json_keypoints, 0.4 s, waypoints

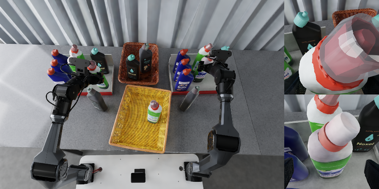R 502 -379 229, 75 -9 -65, -14 -99 -2, 91. L 432 205 282, 79 -20 -58, -24 -97 1, 65. Camera -4 -8 926, 44 -1 -90, -2 -100 1
{"right": {"points": [412.2, -367.4, 307.1, 510.0, -323.7, 229.7, 494.6, -433.4, 227.6]}, "left": {"points": [337.5, 229.5, 351.7, 421.4, 163.7, 282.0, 442.1, 246.4, 281.1]}}

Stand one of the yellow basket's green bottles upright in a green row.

{"right": {"points": [411.9, -367.4, 307.1, 509.7, -323.5, 229.7, 494.3, -433.5, 227.6]}, "left": {"points": [378.9, 331.9, 317.5, 470.2, 304.3, 241.4, 471.7, 348.5, 239.9]}}
